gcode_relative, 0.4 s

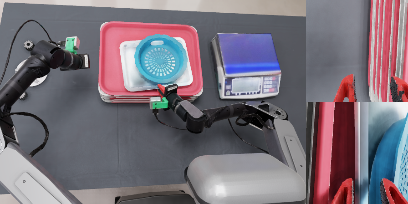R 480 44 156, 73 40 -55, 58 5 81, 18. L 571 349 182, 29 -27 -92, -3 -96 27, 25. Camera 183 206 1010, 27 -14 -95, -7 -99 13

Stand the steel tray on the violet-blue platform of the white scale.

T1 G91 G1 X6.9 Y3.2 Z-5.5 A0.0 B0.0 C0.0 S17.1
T2 G91 G1 X0.0 Y0.0 Z0.0 A0.0 B0.0 C0.0 S24.8
